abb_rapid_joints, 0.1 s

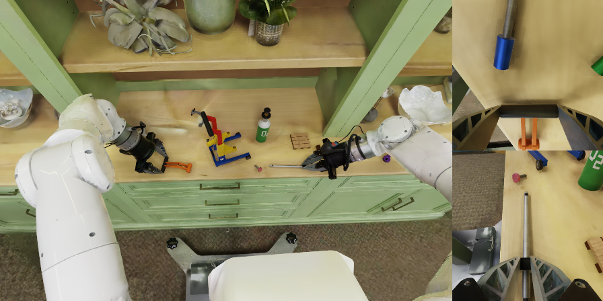R joints -16 -33 -15 -58 51 -16 67, 463 -253 13, 7 69 -72, 99 -10 -1, 14. L joints -9 -70 92 -43 84 40 65, 497 261 17, -8 -43 -90, 98 -20 1, 60. Camera 85 53 809, 50 -2 -87, -5 -100 0
T_ROB_R: MoveAbsJ [-15.7,-32.7,-15.4,-57.6,51.1,-15.6,66.8], vmax, fine, tool0;
T_ROB_R: g_MoveTo 13.6;
T_ROB_L: MoveAbsJ [-9.1,-69.7,92.2,-43.2,83.7,40.5,64.7], vmax, fine, tool0;
T_ROB_L: g_MoveTo 59.6;

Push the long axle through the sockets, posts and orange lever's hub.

T_ROB_R: g_MoveTo 0.0;
T_ROB_L: MoveAbsJ [-9.3,-69.9,92.6,-43.5,83.9,40.3,64.5], vmax, fine, tool0;
T_ROB_L: g_MoveTo 18.4;
